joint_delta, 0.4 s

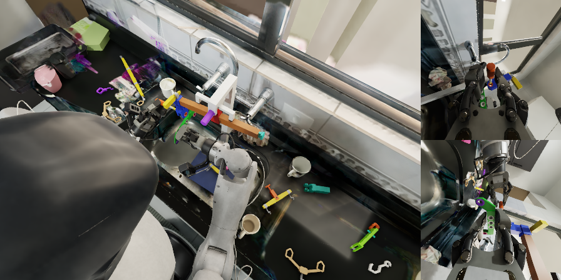R joints -54 -97 69 -85 166 -13 -78, 397 158 194, -8 98 -20, -27 17 95, 18. L joints 52 -21 -10 -112 -19 -54 67, 431 288 220, 89 -11 45, -44 13 89, 16. Camera 149 -174 931, 35 28 -89, 62 -78 0

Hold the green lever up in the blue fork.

R505480511528503515501482 L513499487500499501497484
